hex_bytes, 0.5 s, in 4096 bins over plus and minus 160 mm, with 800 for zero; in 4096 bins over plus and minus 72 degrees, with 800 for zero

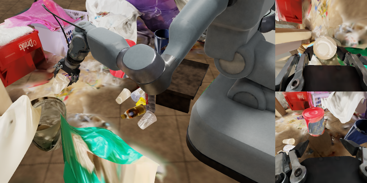R 159 716 1378, -71 60 38, 47 -1 88, 101. L -332 646 916, -50 83 23, 80 55 -23, 65. Camera 928, 0 61 79, 100 0 0

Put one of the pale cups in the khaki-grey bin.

8008008008008008000005006A0BC283D7447985E2
